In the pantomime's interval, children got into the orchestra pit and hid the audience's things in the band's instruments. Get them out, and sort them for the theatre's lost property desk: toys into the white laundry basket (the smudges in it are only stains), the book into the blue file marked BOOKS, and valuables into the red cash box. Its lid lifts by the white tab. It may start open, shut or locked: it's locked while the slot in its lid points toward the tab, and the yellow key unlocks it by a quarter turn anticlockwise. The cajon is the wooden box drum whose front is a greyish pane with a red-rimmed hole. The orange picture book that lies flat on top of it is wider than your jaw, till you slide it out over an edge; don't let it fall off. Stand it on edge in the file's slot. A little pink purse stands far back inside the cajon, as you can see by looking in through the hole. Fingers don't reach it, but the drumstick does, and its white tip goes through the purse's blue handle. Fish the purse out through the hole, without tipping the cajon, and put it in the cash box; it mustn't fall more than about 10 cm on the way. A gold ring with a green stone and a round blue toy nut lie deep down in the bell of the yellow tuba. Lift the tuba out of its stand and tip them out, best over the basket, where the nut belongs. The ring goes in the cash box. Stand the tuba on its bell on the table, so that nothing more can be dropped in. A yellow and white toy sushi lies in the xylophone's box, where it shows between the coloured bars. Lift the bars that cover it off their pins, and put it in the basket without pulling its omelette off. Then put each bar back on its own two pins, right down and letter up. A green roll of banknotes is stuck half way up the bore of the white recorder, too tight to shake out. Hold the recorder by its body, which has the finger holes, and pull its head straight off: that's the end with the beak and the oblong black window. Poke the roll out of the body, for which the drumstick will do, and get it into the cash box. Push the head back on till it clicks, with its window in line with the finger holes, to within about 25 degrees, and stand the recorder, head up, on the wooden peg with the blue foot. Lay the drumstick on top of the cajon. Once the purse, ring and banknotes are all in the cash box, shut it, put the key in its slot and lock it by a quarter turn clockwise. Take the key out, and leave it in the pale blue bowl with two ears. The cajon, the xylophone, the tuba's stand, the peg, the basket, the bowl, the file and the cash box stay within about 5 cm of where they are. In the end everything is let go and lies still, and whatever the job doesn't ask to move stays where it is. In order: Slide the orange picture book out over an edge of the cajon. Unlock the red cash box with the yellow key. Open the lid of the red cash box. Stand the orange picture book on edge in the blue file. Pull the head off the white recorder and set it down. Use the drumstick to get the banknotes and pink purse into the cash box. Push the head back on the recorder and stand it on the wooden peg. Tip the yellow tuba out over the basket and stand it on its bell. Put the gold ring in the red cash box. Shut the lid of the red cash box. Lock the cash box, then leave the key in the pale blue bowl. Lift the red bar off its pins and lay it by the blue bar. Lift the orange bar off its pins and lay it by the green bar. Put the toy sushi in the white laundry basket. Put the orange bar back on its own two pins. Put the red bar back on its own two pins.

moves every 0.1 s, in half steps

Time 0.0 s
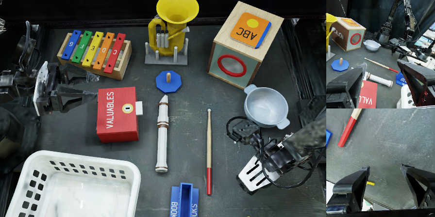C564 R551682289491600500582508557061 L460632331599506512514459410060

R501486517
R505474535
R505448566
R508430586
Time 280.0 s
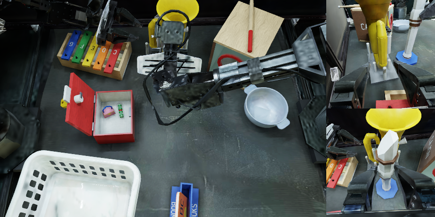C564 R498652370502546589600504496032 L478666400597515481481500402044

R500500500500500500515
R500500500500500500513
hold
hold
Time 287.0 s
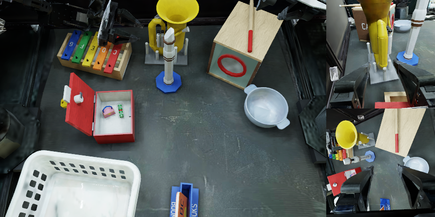C564 R550611361476588542592534482045 L480667400598515483483499401044

L531498486502492499500
L531496486502492499500
L531498486503492501500
L529498487500492500500
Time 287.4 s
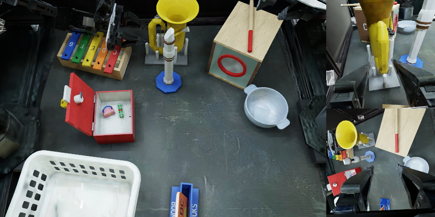C564 R550611361476588542592534482045 L485667398598514488488499401044

L521498488
L516502491500496500500
L512506492501496502500
L513512490499496503500
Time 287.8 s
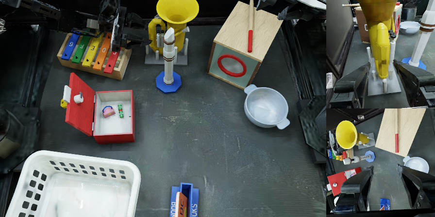C564 R550611361476588542592534482045 L488668398599514491491499400044

L514512487
L509512490499498503500
L504512489
L500510491
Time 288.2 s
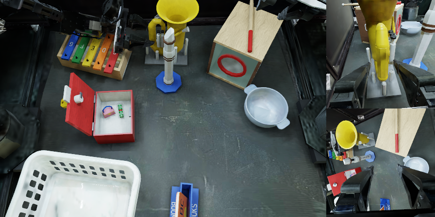C564 R550611361476588542592534482045 L489668397599515493493499400044

L500510491
L500510491
L503502497502500499461
L504498500502500499461
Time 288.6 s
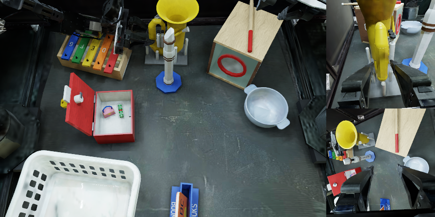C564 R550611361476588542592534482045 L490668397599515493493499400026

L505498502502500499469
L503498501500500500480
L503498501500500500480
L503498501502500499480
L503498501
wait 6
L503496501
hold
hold
hold
hold
hold
L499486503
L500472504504500498490
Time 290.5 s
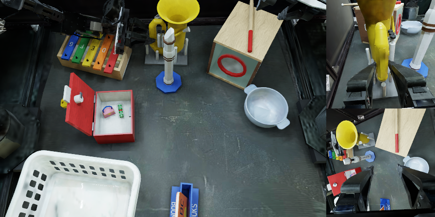C564 R550611361476588542592534482045 L490668397599515493493500400021

L497466499502500499490
L494462496500500500490
L497460499
L498466501
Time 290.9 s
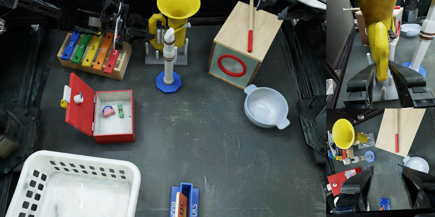C564 R550611361476588542592534482045 L490664397599515493493500400021

L500474500
L500480500
L500484500
L498484501
L499486503
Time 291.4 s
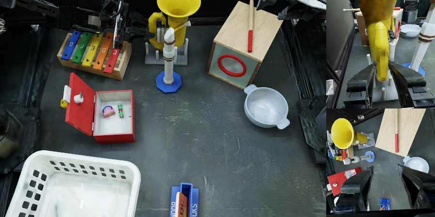C564 R550611361476588542592534482045 L490662397599515493493499400021

L500486500
L500488500
L498494501
hold
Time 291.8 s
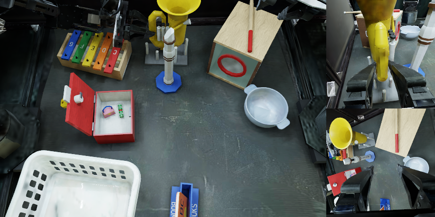C564 R550611361476588542592534482045 L490661397599515493493500400021

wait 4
L500486500
L500474500
L501452502
L501438502
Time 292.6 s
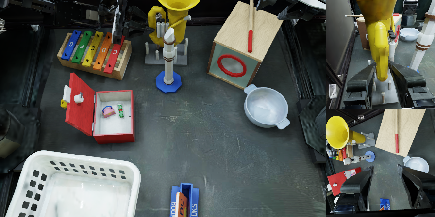C564 R550611361476588542592534482045 L490656397599515492493499400021

L499434503
L499436503
L473424499498504505490
L449408494494508511490
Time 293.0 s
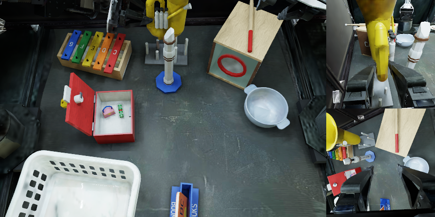C564 R550611361476588542592534482045 L488643395598517489490496401021

L429402488494510516490
L418410482495510518490
L418424462492512521490
L422432447491512524490
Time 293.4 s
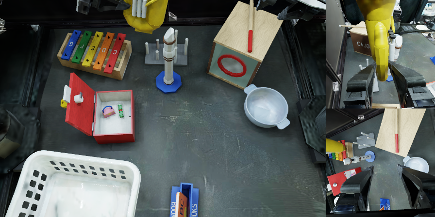C564 R550611361476588542592534482045 L474627389594527481484488402021

L438448440493514523490
L451466439494512520490
L461476441493512518490
L462484440493510518490
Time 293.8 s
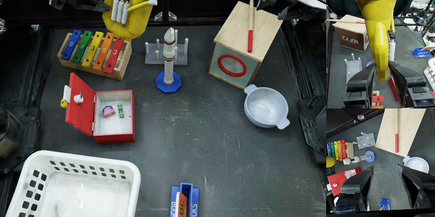C564 R550611361476588542592534482045 L466619377588538472478482404021

L464490435491512519490
L466492434489512520490
L469496431489512520490
L472498427489512520490
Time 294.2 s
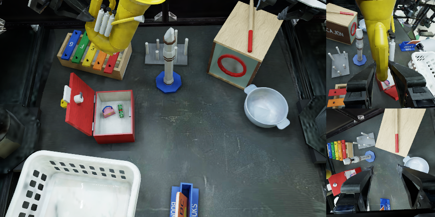C564 R550611361476588542592534482045 L459616364581547465474475407021

L473500429488512518490
L473502429489514520490
L471502430489514520490
L471506430489514520490
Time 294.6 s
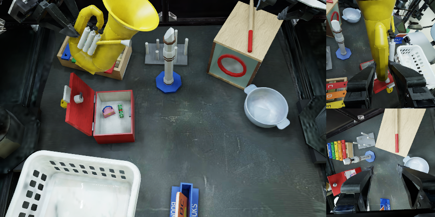C564 R550611361476588542592534482045 L453614351572554457471467410021

L471508430489514520490
L469510431487514521490
L470510432487514521490
L466512434488514523490
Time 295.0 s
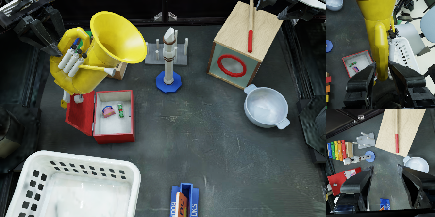C564 R550611361476588542592534482045 L447613337562560449468460414021

L465518432488514523490
L464522435489514525490
L463524438489514525490
L462528438489514525490
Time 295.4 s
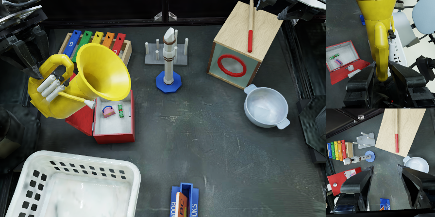C564 R550611361476588542592534482045 L439615325549565442467452418021

L461530441487514525490
L459530442488516527490
L457532443488516527490
L456534445490516526490
